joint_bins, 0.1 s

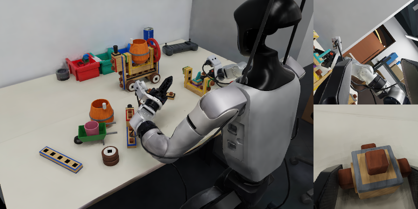R joints -44 -40 14 43 36 22 14, 447 -269 15, 85 11 -51, 13 -99 0, 58. L joints -29 36 -12 13 -88 39 -53, 314 59 162, 34 -86 38, -62 10 78, 44. Camera -325 574 625, 67 -49 -57, -59 -81 0

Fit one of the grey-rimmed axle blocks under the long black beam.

130 120 125 107 135 145 122 54 128 128 128 128 128 128 128 140
